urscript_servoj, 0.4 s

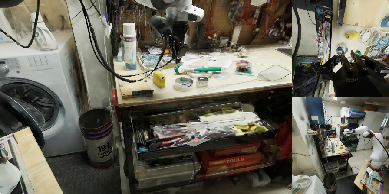R joints -27 28 19 -81 -1 118 14, 727 -119 153, 17 9 -98, 39 91 15, 33. Camera 154 -569 416, 56 63 -54, 75 -66 -1
servoj([-0.4652, 0.4883, 0.3373, -1.4200, -0.0233, 2.0571, 0.2359])
rq_move(161)

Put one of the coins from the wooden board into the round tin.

servoj([-0.3865, 0.4132, 0.3419, -1.5033, -0.0755, 1.9960, 0.3380])
rq_move(160)
